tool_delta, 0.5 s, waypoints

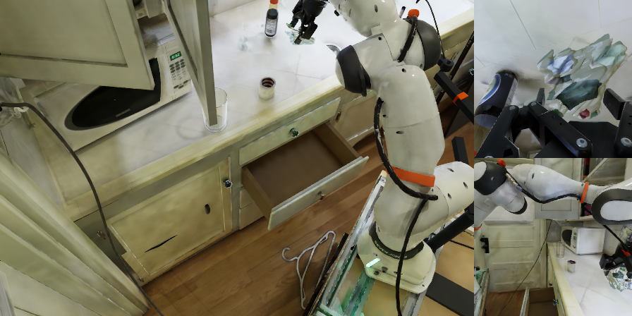R 204 918 1081, -40 91 -6, 18 1 -98, 76. Camera 1011, 0 85 52, 100 0 0

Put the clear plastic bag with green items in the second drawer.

R500510497498500500459
